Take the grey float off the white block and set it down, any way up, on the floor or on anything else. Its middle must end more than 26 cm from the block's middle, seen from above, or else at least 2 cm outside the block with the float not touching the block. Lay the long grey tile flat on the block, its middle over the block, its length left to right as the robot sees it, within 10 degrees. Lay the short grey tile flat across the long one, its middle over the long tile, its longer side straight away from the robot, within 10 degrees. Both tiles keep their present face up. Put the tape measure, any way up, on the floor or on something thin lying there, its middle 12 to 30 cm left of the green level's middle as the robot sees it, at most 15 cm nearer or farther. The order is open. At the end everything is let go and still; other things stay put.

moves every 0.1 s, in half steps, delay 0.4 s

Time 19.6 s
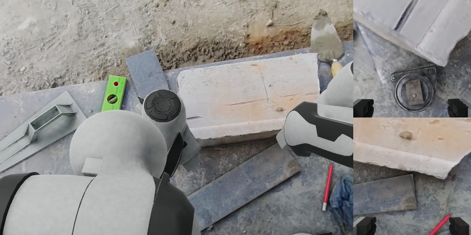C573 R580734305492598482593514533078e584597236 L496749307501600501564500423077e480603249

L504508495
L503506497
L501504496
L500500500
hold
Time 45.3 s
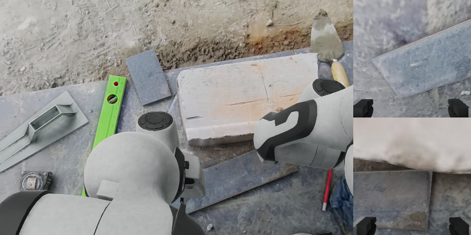C573 R574756300496596472594513531078e574603267 L494752270504589454600495498078e483601243

L496502499496468494500
L494504500496456492500
L492504499495450492500
L491506501495450492500
L491506501495450492500
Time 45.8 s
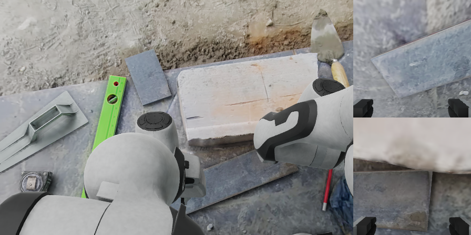C573 R574756300496596473594513531078e574603267 L495752270506589454600494502078e483601243

L491512501496464494500
L491518501497478497500
L491522501497490497500
L491528501498494499500
L490530503
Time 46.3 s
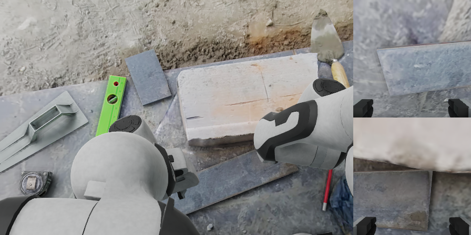C573 R574756300496596473594513531078e574603266 L494752270525587458594489533078e481601243

L492526504
L494520504
L495516507
L495514509
L497514509
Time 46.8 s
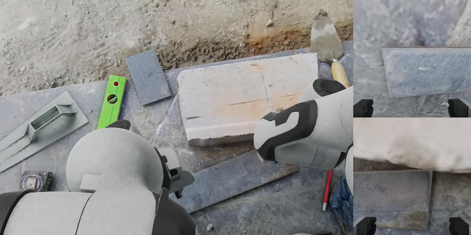C573 R574756300496596473594513531078e574603266 L493754269529587460591488540078e480602245

L497512508
L500510506
L501506504
L501504503
hold
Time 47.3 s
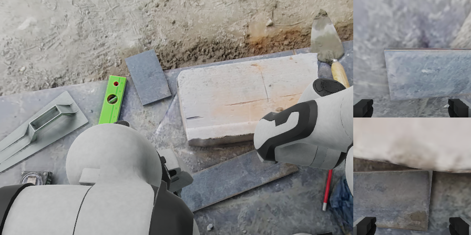C573 R574756300496596473594513531078e574603266 L492755269529587460591488540078e480602247

hold
L503496499
L503496499
L501496498
hold
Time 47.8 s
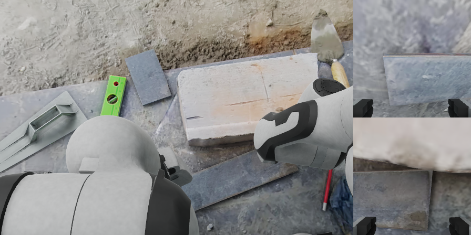C573 R574756300496596473594513531078e574603266 L492757270530586459591488541078e479604250

hold
hold
hold
hold
hold
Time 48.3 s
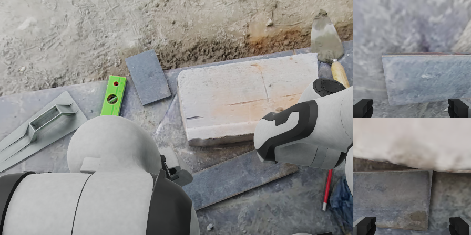C573 R574756300496596473594513531078e574603266 L492757270530586459591488540078e479604250

hold
hold
hold
L499498496
hold
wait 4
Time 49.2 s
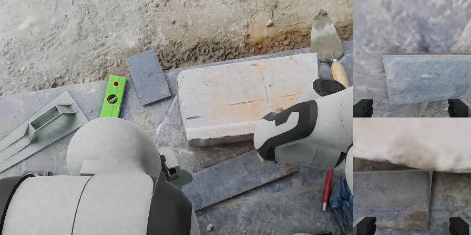C573 R574756300496596473594513531078e574603266 L492756270530586459591488540078e479603249

R490508503 L501508504498498499500
R485512505500498500500 L500512506
R480516508 L501516509
R482522508 L502522507
R484528509 L502528507
R488530509 L501530509
R492532510 L503532510
R494530511 L502534511
R496528511 L504532512
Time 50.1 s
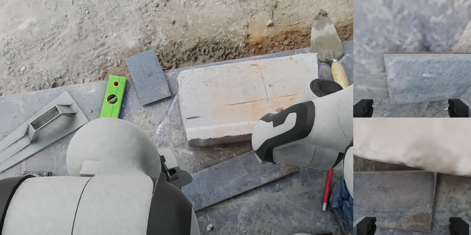C573 R573757300496596473594513533078e573604267 L492756270529586459591488540078e479603249

R496526511 L505530510
R496522511 L505524510
R496518511 L505522510
R496516511 L505518510
R496514511 L505518510
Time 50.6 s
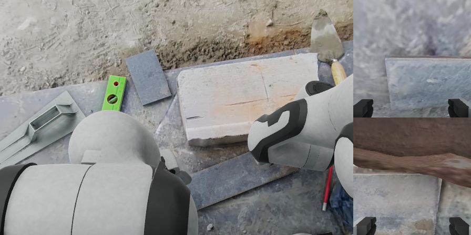C573 R572759299497596472594513533078e572605271 L491759270529586459590490542078e479605253

R499512508 L505516508
R500510506 L504512506
R501506503 L501506503
L499502502
hold
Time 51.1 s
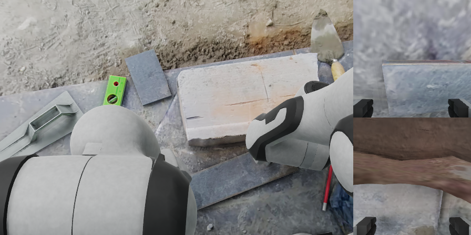C573 R572761300496596473594513532078e571607273 L492761270530586459590489541078e479606256

R498496499 L497496501
R498496499 L498496499
R498496499 L498496499
R500496500 L498496499
R500496500 L500496500
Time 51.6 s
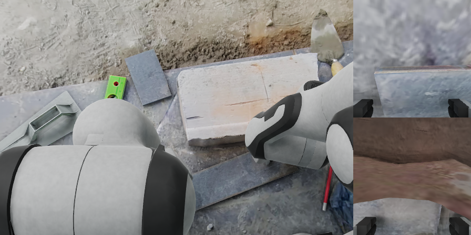C573 R572762301496596472594513532078e571608275 L492762271530586459590488541078e479608258

R500496500 L500496500
R500496500 L500496500
R500496500 L500496500
R500496500 L500496500
R500496500 L500496500
R500496500 L499496497
L499498497
L499498496
R499498496 L499498496
R499500496 L499498496
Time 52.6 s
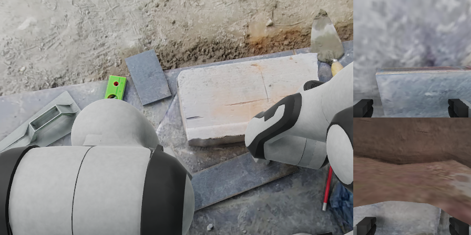C573 R572762301496596473594513532078e571608275 L492762271530586459590488541078e478608258

R499500496 L499498496
R499500496
R499500496
R499500496
hold
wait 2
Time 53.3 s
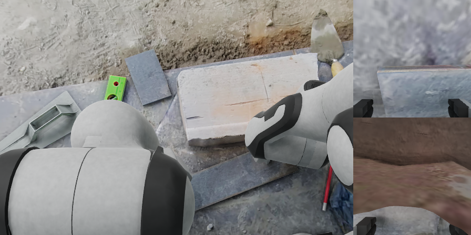C573 R572762301496596473594513532078e571607274 L492762271530586459590488541078e478607257

hold
R496498499 L504500501
R492498497 L508500503
R489500496 L511500504
R485500495 L515500505
R483500494 L516500508
R481500493 L518500509
R481500495 L519500511
R481500495 L523502513
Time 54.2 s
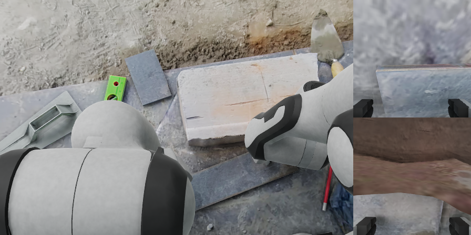C573 R571762301496596473594513533078e571607274 L492762271530586459591488541078e479607257

R477500494 L528502517
R474500490 L532502518
R470502489 L534502519
R466502488 L536504519
R466502488 L536504519
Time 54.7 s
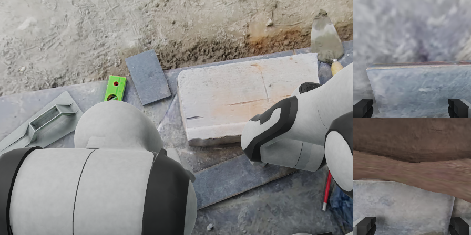C573 R569762300496596472593514533078e570607274 L494762271530586459591488540078e479607257

R472502490 L532506516
R483486489501508498500 L520492526498502499500
R490472488501516498500 L512478538498510499500
R492452487501522498500 L506458547498514499500
R492438487500522500500 L501442551499516502500
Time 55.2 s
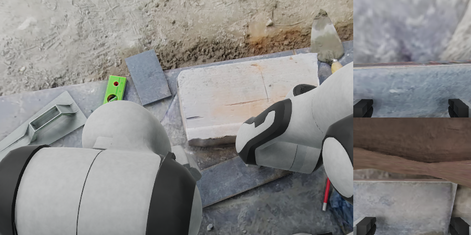C573 R565762298496596472593514533078e569607272 L498761273529586459591488539078e480607257

R493418489500522500500 L499424549499516502500
R493404489500520500500 L499412544501516504500
R497390497500514500500 L499400538501512504500
R497384501502510501500 L498392535501510504500
R501380509503506499500 L497388533501506504500
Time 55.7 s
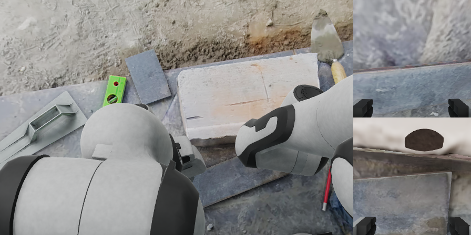C573 R563757297494596473596513524078e571603265 L499756278528586456594487533078e481605252

R503380514 L495388530
R509414510 L496420522
R512448509 L496454516
R513478505 L497482508
R515496501498502495500 L498498506
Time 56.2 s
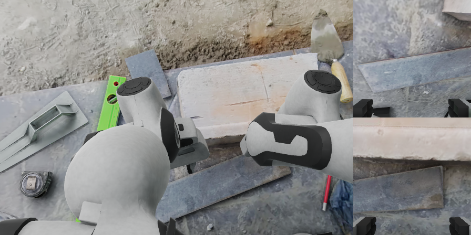C573 R561738298491596473597515518078e579597243 L499738284524586454596487526078e481599236

R515502499496502494500 L499504504
R515502499498502495500 L499504504
R512502502 L501504504
R506502502 L502504505
L502504505
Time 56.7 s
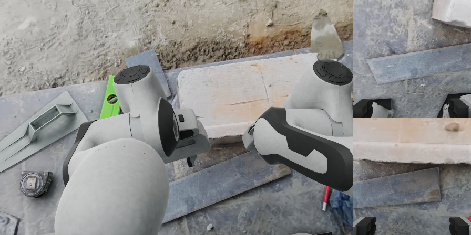C573 R561729299490596475597515517078e582597230 L499729286523586455596487525078e482597227

L502502507
L500502506
L501500504
hold
hold
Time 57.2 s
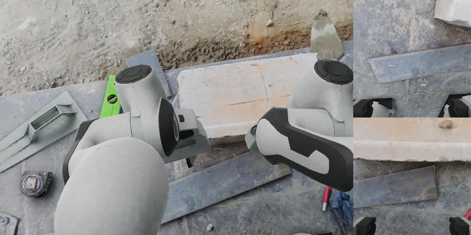C573 R562730299491596474598513516078e582597230 L499730286522586455596489525078e482597228

hold
hold
hold
hold
R503514503502496501500 L492516487501496498500
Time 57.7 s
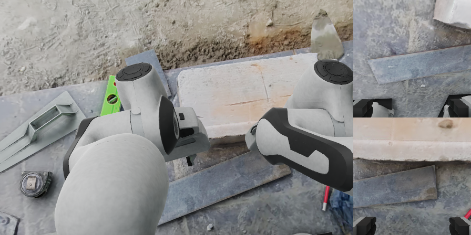C573 R562730298491596474598513516078e582597231 L499730287522586454596489526078e481598229

R505532504504494501500 L484534475501492498500
R511554506506490502500 L474556461501488498500
R514572503508486503500 L467574450503486499500
R513564500508486503500 L473564456503488497500
R511570498507486505500 L474566454503488497500
R511572500508486507500 L471568456506486496500
R509560499508488507500 L475558463506488496500
R513560498507490505500 L473558463506488496500
R513554500508490503500 L474554465506490496500
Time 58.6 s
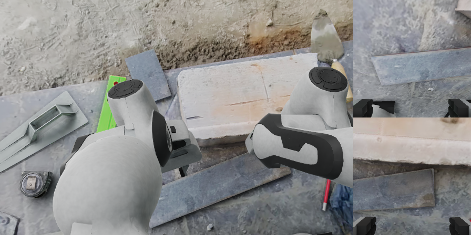C573 R564738299494597476597512522078e580597240 L494738281524585454595491531078e480598233

R513550500508490503500 L476550468506490496500
R512544502508490503500 L479546471506492496500
R511538504508492503500 L482540474505492498500
R508530507508492503500 L482534479505494498500
R505524508506494502500 L483528481507494498500
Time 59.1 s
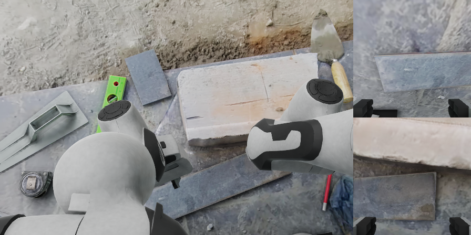C573 R565748299493597478595513528078e576599253 L490748274527585455593490537078e479600240

R505522508506494502500 L485524482507494498500
R505520508506494500500 L485522482507494498500
R507518509506496500500 L485522482505494498500
R510518508506496500500 L485520484505496498500
R510512508506496500500 L488516487505496498500
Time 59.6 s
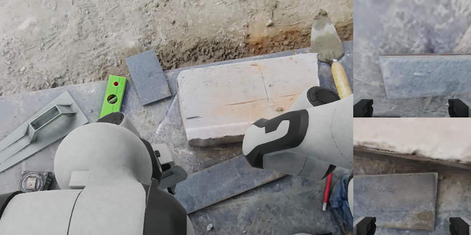C573 R567754298492598479594514531078e572602262 L488754271528585456591490540078e478602246

R510508508 L489512490507496498500
R510506508 L490510492507496498500
R510504508 L492508493507498498500
R510502508 L492506493507498498500
R508502507 L492506493506498500500
